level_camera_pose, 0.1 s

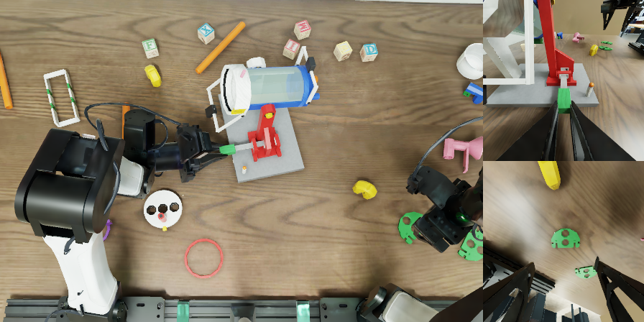R 399 759 137, 0 100 0, 74 0 67, 85. L -14 814 291, 93 28 22, 22 1 -98, 17. Camera 856, 3 95 32, 100 -4 0
R600690284500600500574500567085 L496703323593528522522501402017

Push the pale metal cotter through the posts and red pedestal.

R600690284500600500574500567086 L500704325594527521521501402000
